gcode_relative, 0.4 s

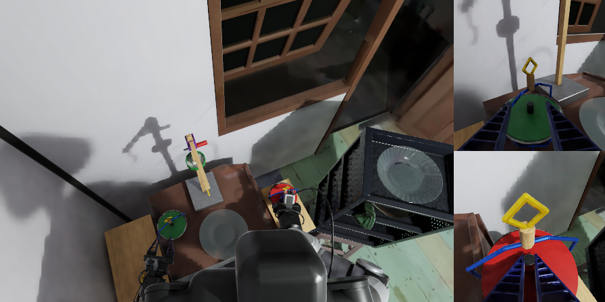R 435 -211 112, 88 -7 -46, -8 -100 1, 15. L 258 333 154, 99 -17 0, -17 -99 0, 47. Camera 48 59 1342, 46 -1 -89, -4 -100 -1

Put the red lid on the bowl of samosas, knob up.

T1 G91 G1 X8.6 Y1.5 Z-4.6 A0.0 B0.0 C0.0 S0.0
T2 G91 G1 X0.0 Y0.0 Z0.0 A0.0 B0.0 C0.0 S47.7
